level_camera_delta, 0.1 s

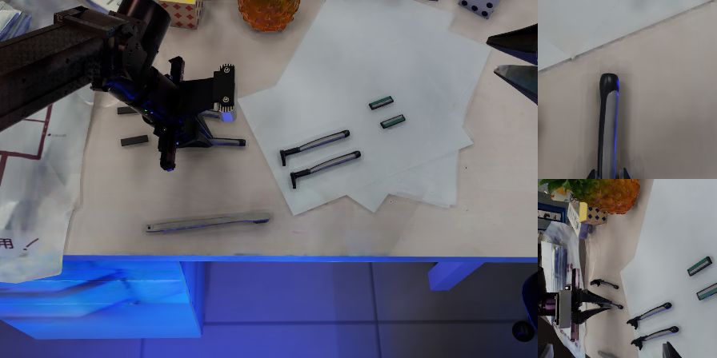R 298 504 416, -74 47 47, 53 85 -2, 54. L -57 684 403, 54 84 -1, -1 0 -100, 9. Camera 697, 4 89 44, 100 -5 0

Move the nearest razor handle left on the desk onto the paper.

R500500500500500500501 L501492500500500500491
